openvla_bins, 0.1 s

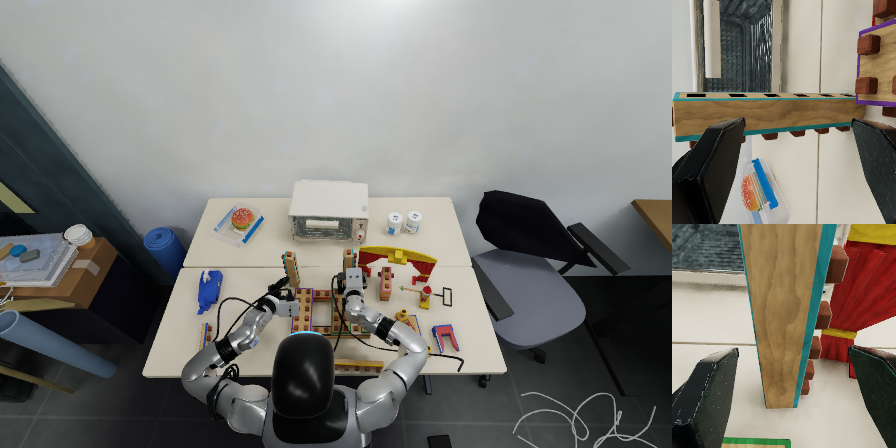R 49 171 1048, -6 -51 86, 100 -5 4, 60. L -154 204 991, 40 -36 84, 0 92 39, 60. Camera 1030, 1 -63 -78

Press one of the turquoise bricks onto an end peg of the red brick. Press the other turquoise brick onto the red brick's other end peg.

128 128 128 128 128 128 186 126 126 131 125 136 103 186
